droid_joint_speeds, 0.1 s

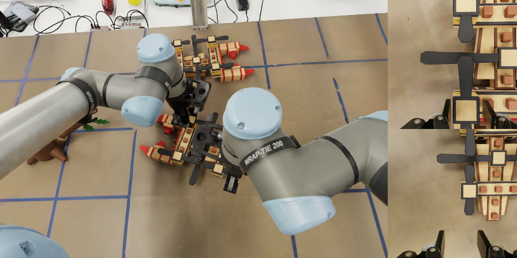R joints 113 -95 118 -114 -90 -47, 337 -79 179, 0 0 -100, 94 -34 0, 42. L joints -106 -116 -98 -57 79 95, 536 33 81, -7 -18 -98, -94 35 1, 41. Camera 181 -18 786, 41 5 -91, -2 -100 -7

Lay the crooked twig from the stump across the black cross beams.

[0.00, 0.00, 0.00, 0.00, 0.00, 0.00, 0.52, 0.18, 0.27, -0.04, -0.22, -0.30, -0.16, 0.52]
